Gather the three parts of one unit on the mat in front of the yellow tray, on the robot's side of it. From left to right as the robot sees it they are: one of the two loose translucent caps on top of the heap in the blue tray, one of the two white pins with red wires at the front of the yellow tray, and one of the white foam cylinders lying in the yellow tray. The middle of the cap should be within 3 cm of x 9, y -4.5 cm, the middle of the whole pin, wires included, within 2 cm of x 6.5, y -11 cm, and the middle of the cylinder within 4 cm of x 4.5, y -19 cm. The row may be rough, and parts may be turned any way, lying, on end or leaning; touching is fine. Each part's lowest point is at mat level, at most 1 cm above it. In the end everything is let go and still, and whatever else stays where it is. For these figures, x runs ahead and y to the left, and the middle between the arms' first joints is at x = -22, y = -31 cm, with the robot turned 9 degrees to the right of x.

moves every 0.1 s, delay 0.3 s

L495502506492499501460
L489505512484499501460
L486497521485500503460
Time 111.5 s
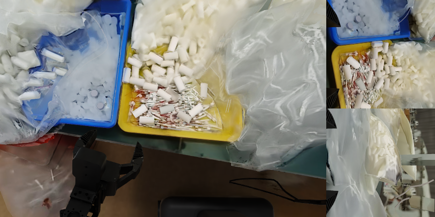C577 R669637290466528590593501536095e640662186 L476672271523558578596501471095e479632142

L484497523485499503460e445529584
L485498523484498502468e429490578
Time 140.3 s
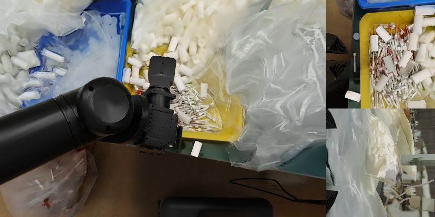C577 R669637290466528590593501536094e640662186 L498674268500600501599500486013e433577230

done
